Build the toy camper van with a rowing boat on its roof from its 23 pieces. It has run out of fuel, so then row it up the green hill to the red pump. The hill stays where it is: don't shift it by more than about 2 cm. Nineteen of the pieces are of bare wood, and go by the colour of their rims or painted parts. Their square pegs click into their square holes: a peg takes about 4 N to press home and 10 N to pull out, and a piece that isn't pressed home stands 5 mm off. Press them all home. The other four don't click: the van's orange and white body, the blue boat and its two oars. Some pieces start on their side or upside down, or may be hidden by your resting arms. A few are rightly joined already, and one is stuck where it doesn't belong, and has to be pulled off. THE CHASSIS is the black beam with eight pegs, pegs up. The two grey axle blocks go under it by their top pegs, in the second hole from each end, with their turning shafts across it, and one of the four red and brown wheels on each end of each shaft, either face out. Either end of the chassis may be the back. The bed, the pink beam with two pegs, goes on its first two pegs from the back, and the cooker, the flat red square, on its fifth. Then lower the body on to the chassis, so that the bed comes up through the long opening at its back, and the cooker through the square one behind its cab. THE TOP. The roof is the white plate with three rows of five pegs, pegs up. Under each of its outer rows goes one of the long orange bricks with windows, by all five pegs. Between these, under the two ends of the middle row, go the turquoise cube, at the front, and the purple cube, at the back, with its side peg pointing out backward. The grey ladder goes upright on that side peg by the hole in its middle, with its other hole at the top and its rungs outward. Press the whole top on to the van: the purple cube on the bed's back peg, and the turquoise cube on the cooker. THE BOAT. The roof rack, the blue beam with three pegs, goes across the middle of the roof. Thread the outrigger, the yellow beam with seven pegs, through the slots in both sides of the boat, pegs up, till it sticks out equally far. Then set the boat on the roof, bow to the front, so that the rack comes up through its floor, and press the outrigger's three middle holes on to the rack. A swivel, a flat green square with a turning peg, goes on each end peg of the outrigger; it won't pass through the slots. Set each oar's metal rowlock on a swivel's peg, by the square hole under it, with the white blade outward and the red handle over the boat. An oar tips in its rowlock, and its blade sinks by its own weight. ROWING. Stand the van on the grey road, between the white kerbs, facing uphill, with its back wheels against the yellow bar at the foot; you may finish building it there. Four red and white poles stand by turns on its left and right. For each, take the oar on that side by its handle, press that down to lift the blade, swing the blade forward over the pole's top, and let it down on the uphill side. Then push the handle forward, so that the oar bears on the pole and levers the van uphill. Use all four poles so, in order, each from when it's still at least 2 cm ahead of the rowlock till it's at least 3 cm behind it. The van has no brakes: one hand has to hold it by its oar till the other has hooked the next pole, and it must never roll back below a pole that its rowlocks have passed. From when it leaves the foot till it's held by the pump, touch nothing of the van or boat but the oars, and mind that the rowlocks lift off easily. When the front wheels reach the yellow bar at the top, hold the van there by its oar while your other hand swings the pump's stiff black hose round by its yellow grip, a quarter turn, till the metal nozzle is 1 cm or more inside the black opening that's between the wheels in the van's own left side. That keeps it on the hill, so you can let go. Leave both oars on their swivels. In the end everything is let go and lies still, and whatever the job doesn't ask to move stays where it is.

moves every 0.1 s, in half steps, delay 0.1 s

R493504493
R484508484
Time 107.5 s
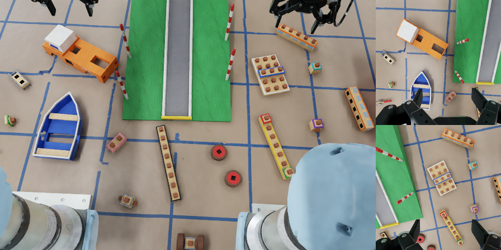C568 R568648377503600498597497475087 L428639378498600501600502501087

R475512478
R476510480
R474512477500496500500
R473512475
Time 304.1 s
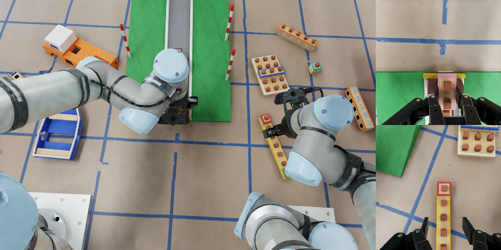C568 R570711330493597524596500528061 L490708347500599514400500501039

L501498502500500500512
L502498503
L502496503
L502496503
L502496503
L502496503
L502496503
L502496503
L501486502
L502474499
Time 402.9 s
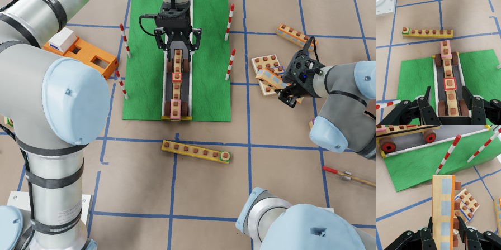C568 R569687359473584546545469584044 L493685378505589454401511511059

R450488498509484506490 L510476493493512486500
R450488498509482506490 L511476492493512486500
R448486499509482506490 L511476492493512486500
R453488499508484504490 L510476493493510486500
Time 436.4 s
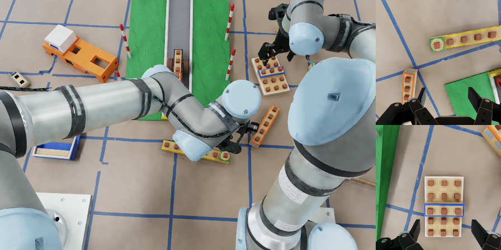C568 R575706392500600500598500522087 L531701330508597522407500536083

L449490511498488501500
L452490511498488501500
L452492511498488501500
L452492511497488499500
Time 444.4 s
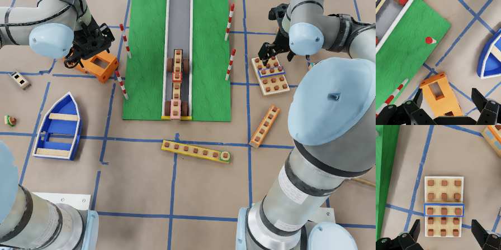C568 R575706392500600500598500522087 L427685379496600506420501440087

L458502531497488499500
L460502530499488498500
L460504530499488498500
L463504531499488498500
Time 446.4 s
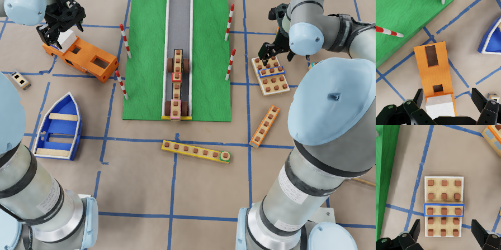C568 R575706392500600500598500522087 L405686398498600503437501422087

L465512534499488498500
L465514534499488498500
L464514535499488498500
L466514536499488498500
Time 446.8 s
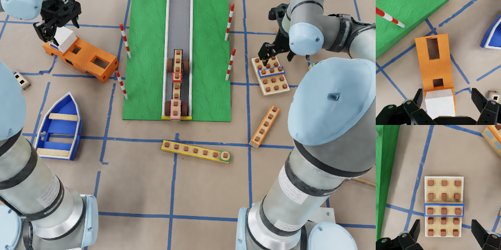C568 R575706392500600500598500522087 L401687402498600502441500420087

L465514537499488498500
L468514534499490498500
L470518531499490498500
L473520528499492498500
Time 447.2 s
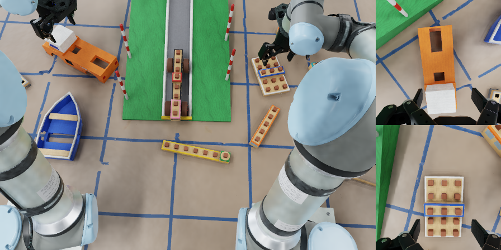C568 R575706392500600500598500522087 L397688407499600502444501417087

L477520526499492498500
L478520525499492498500
L480520524499492498500
L482518520499494498500
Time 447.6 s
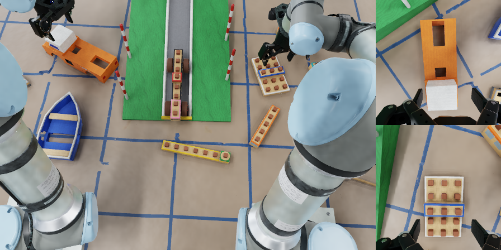C568 R575706392500600500598500522087 L395690410499600501447501415087

L484518519499494498500
L485516517
L486516515
L488514514499496498500
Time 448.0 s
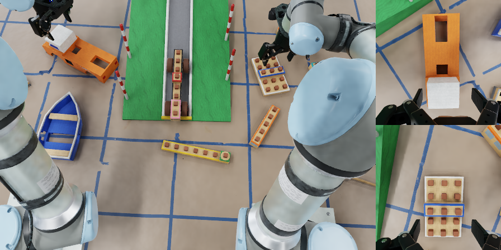C568 R575706392500600500598500522087 L393692412500600501449500414087

L489514512
L490510510
L493512507
L495512506
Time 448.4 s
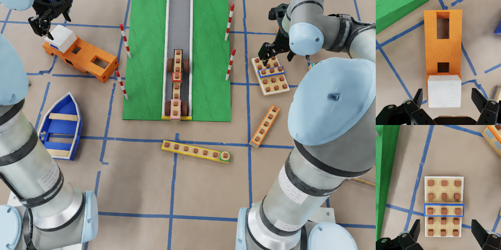C568 R575706392500600500598500522087 L392693413500600501450501413087

L495512503
L495512503
L495512503
L495512503
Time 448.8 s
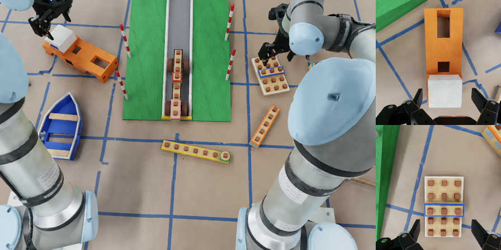C568 R575706392500600500598500522087 L391694414500600500450500413087

L497514502
L497514502
L497514502
L497514502
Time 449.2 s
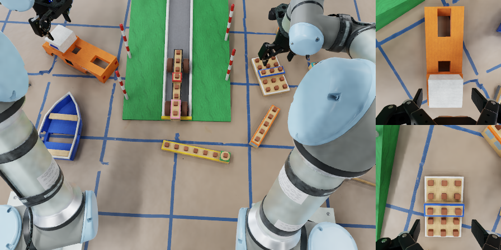C568 R575706392500600500598500522087 L391695414500600501450501413087

L497514502
L497514502
L497512502
L497512502
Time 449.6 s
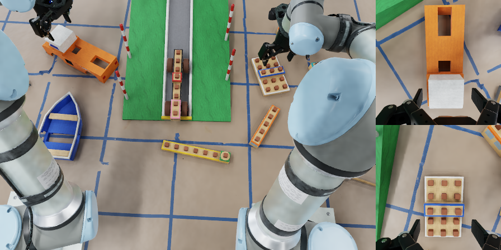C568 R575706392500600500598500522087 L391696415500600501450501413087

L497510499
L497510499
L497508499
L497508499
L497506499
L499506498
L499506498
L500504500
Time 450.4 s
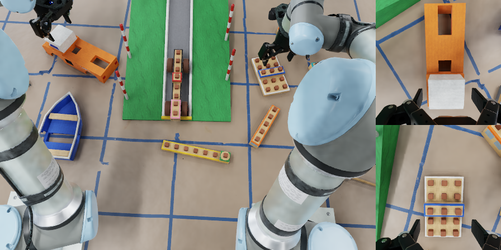C568 R575706392500600500598500522087 L390697415500600500450500413087

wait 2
L499514498
L499524498
L499528498
L499534498
L499534498
L499534498
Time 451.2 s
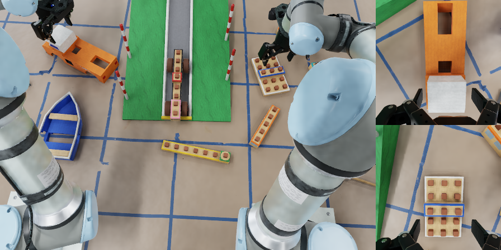C568 R575706392500600500598500522087 L390700415500600500450500413087

L499532498
L499530498
L499526498
L499524498
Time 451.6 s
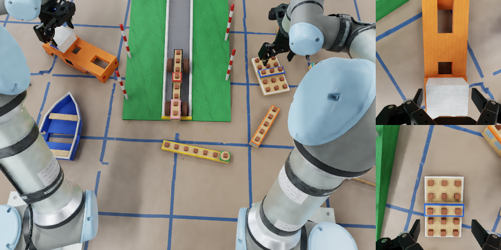C568 R575706392500600500598500522087 L390704415500600500450500413087

L502522499
L502520499
L500518500
L500518500
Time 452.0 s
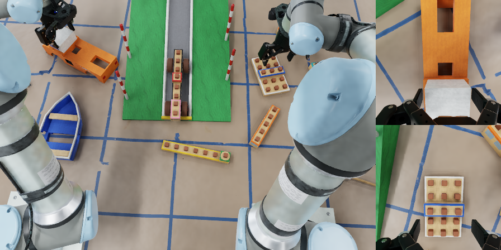C568 R575706392500600500598500522087 L390706415500600500450500413087

L500516500
L501516497
L501514497
L501512497
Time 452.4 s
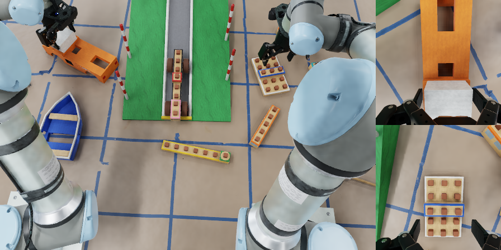C568 R575706392500600500598500522087 L390708415500600500450500413087

L502512499
L500510500
L500510500
L500510500
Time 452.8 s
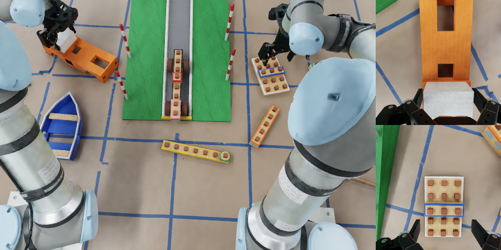C568 R575706392500600500598500522087 L390709415500600500450500413087

L500510500
L502510499
L502510499
L501512497
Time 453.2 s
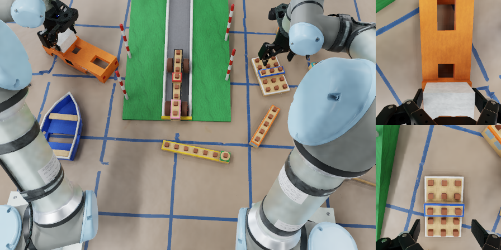C568 R575706392500600500598500522087 L390710415500600500450500413087

L501512497
L501510497
L500506500500498500460
L500504500500498500460
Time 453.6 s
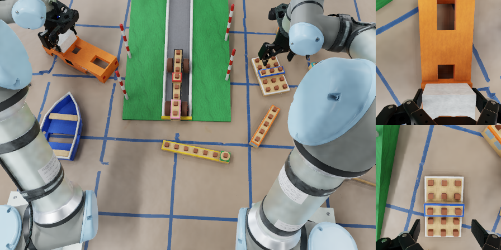C568 R575706392500600500598500522087 L390711415500600500450500413087

L500504500500498500460
hold
L500502500500500500460
L502502499500500500460
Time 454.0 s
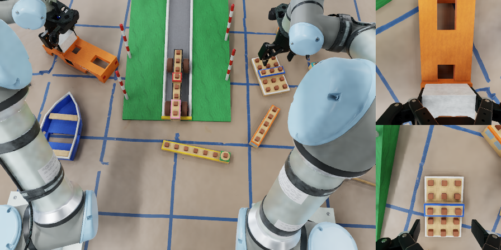C568 R575706392500600500598500522087 L390711415500600501451501413077

L502502499500500500460
L502502499500500500460
L501502497
L501502497
L501502497
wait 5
L501490497
L501478497
L501466497
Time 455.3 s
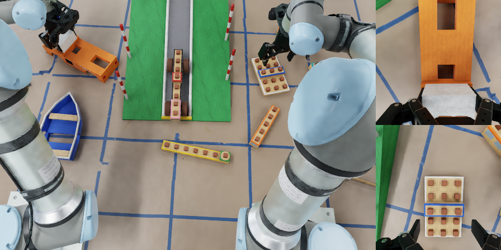C568 R575706392500600500598500522087 L390711415500600501451501413077

L500464500
L504460499
L509458499500504500490
L510454498
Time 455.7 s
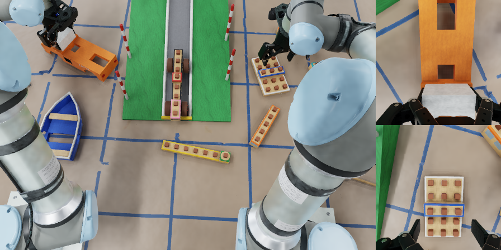C568 R575706392500600500598500522087 L390708414500600500451500413077

L515452497500506500490
L515450497501506502490
L515448497501508502490
L514452495501506502490
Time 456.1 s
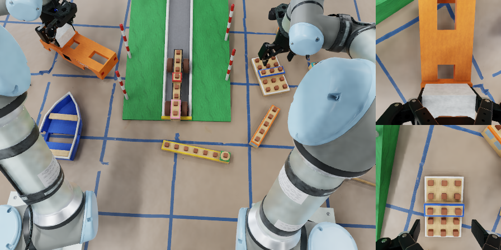C568 R575706392500600500598500522087 L392703414500600500449500414077

L514452495501508502490
L515454494501508502490
L518452495501510502490
L520452494501510502490
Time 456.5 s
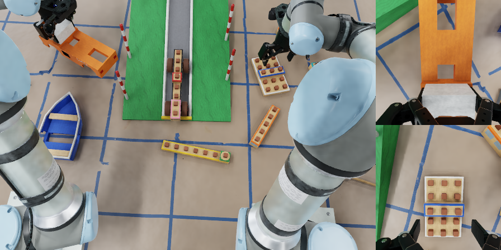C568 R575706392500600500598500522087 L394697413500600500447500415077

L520450494501510502490
L520450494501510502490
L520450494501510502490
L520450494501510502490
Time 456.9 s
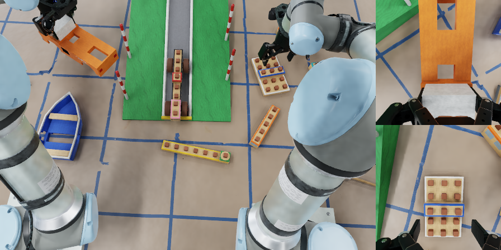C568 R575706392500600500598500522087 L396692413499600501443500418077

L515460494501508502490
L517462493501508502490
L518460495503508501490
L520458494503510501490
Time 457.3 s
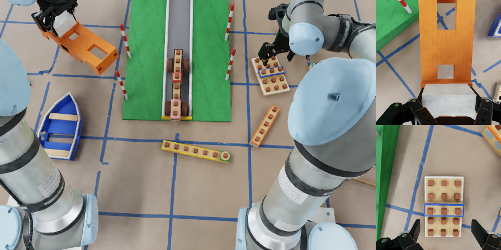C568 R575706392500600500598500522087 L398687412499600501440500420077

L521456492503510501490
L523454491501510502490
L524452493501512502490
L524452493501512502490
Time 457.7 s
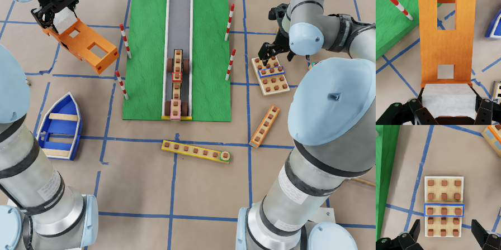C568 R575706392500600500598500522087 L400682411498600502437500422077

L524452493501512502490
L520462494501508502490
L520462494501508502490
L521462492501510502490
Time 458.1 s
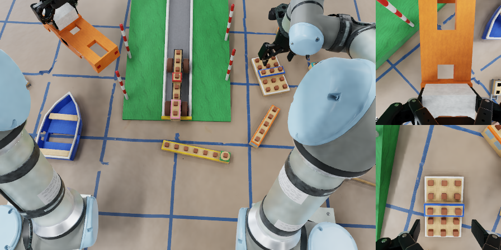C568 R575706392500600500598500522087 L403678410498600502434500425077

L523460491501510502490
L525458490503512501490
L528456491503512501490
L528456491503512501490
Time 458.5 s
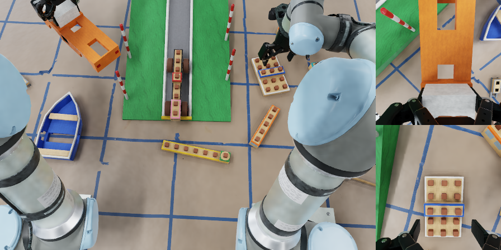C568 R575706392500600500598500522087 L406673409497600502431500428077

L528456491501512502490
L529454489501512502490
L523464491501510502490
L523464491501510502490
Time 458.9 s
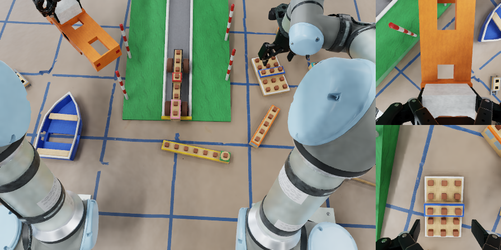C568 R575706392500600500598500522087 L409669408497600503428500431077

L525464490501510502490
L528464491503512501490
L529462489503512501490
L532460490503514501490
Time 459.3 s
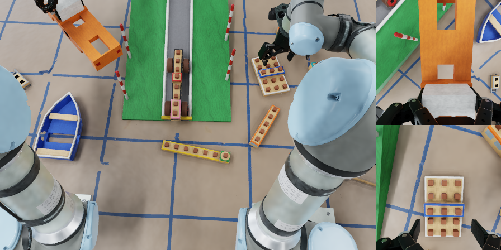C568 R575706392500600500598500522087 L412665407497600504425500434077

L532460490503514501490
L534458489501514502490
L534458489501514502490
L526466492501510502490
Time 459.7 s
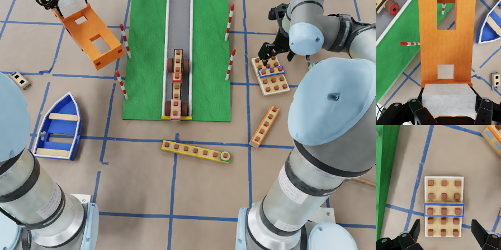C568 R575706392500600500598500522087 L415660406497600505421500439077

L528468491501510502490
L529470489503510501490
L531468488503512501490
L535468488503514501490
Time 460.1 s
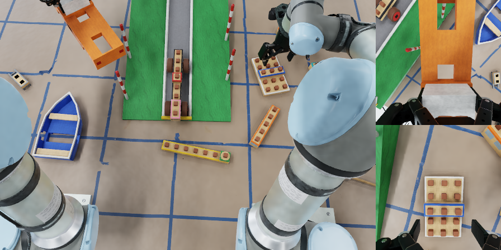C568 R575706392500600500598500522087 L419657405497600505419500442077

L537466487503514501490
L537466487501514502490
L539466485501514502490
L539466485501514502490
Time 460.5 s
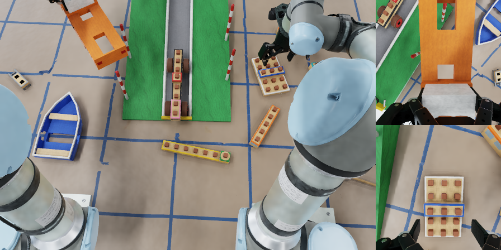C568 R575706392500600500598500522087 L423653403497600506415500447077

L529472489501512502490
L532476490503512501490
L534478489503512501490
L538478488503514501490
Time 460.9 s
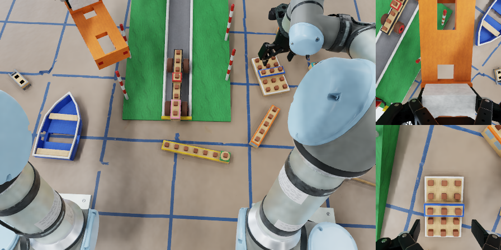C568 R575706392500600500598500522087 L427650402496600506413500451077

L541478486503514501490
L543478485503514501490
L545478484503514501490
L545478484503516501490
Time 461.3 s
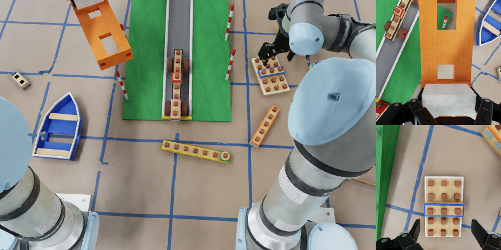C568 R575706392500600500598500522087 L432648401497600508410500456077

L545478484503516501490
L535482488501512502490
L535486488501512502490
L538492488501512502490
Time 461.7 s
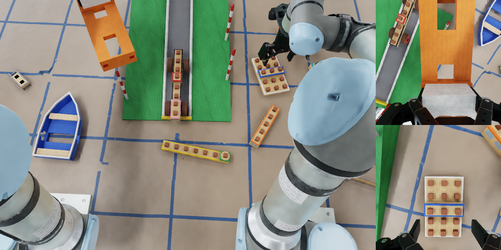C568 R575706392500600500598500522087 L437646399497600509408500462077

L541496486503514501490
L544498486503514501490
L546498485503516501490
L547500484503516501490
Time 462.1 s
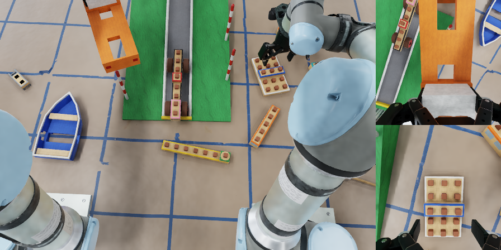C568 R575706392500600500598500522087 L441646398497600509406500466077

L547500484503516501490
L547500484504516502490
L546506485504516502490
L546512485503514501490
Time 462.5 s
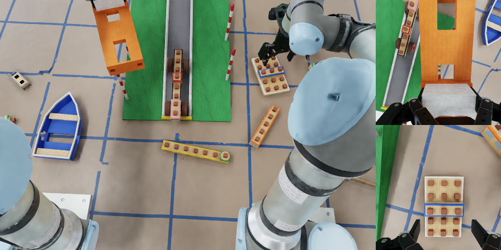C568 R575706392500600500598500522087 L447646396497599510404500473077

L544518486503514501490
L542522488503514501490
L542522488503514501490
L542524488503514501490
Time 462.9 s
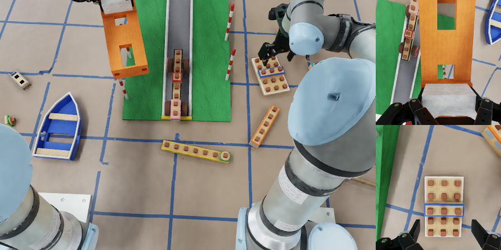C568 R575706392500600500598500522087 L452648394498599512402500478077

L542524488503514501490
L542526488503514501490
L532520490501512502490
L529526492501510502490
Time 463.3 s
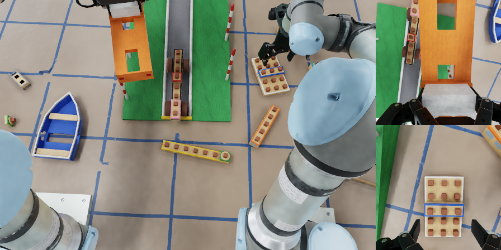C568 R575706392500600500598500522087 L457651393498599513401500484077

L527530493500510500490
L527534493500510500490
L527538493502512499490
L529540492502512499490
